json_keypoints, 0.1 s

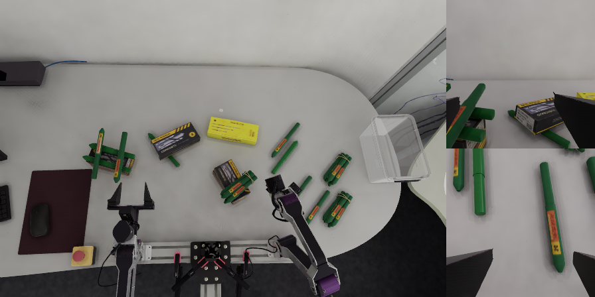R 199 -296 135, 28 -30 -91, -74 -67 -1, 76. L 239 289 194, 100 -1 -3, -1 -100 1, 88. Camera -7 14 1301, 33 -6 -94, -2 -100 5
{"right": {"points": [166.3, -260.4, 244.8, 235.0, -264.2, 135.5, 164.0, -328.2, 134.9]}, "left": {"points": [119.2, 289.9, 198.3, 238.7, 234.8, 194.9, 239.4, 343.2, 193.7]}}

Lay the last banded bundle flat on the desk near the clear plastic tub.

{"right": {"points": [173.7, -223.3, 254.9, 242.3, -225.9, 145.4, 172.4, -291.3, 145.0]}}
